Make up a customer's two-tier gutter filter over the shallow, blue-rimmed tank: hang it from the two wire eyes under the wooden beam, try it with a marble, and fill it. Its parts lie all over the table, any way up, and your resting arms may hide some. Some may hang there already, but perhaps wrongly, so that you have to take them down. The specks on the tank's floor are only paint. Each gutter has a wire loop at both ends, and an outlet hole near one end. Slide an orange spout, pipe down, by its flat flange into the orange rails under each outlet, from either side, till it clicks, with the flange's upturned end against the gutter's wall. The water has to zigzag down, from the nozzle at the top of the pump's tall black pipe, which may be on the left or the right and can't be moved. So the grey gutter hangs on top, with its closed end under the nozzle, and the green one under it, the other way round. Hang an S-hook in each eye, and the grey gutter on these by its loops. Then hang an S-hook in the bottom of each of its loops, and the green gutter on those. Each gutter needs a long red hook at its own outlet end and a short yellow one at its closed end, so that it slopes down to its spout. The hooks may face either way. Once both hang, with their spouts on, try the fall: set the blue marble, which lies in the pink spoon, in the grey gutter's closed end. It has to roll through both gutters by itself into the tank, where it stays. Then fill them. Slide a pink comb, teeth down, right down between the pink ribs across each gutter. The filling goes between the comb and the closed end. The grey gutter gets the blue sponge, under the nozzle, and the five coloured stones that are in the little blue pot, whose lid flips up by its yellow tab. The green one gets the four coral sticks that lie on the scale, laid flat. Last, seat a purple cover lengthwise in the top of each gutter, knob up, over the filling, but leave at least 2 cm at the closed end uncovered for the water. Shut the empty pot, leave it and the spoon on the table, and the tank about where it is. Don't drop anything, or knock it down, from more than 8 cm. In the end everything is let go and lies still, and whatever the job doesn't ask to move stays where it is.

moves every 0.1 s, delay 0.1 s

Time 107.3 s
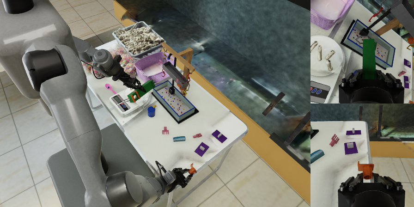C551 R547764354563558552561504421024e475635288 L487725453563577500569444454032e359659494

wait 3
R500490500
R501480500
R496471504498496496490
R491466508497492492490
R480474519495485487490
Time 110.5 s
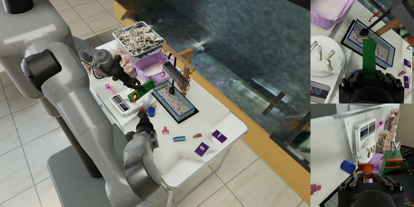C551 R486727426497549587468417546024e488629293 L487725453563577500569444454032e359659494

R492492519
R495496510
R497498504
hold
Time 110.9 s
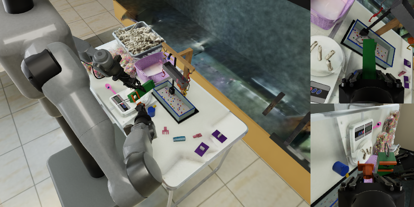C551 R484725432496550587466418545024e489631294 L487725453563577500569444454032e359659494

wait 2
R498499502
R496497504
R495495505
R496495505501501500490
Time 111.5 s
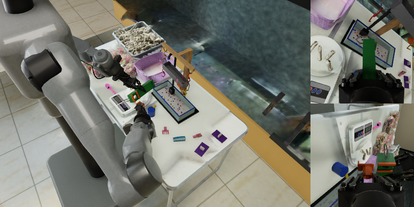C551 R483724433495550586465418546024e489631294 L487725453563577500569444454032e359659494

R498497503
R498499501
hold
hold
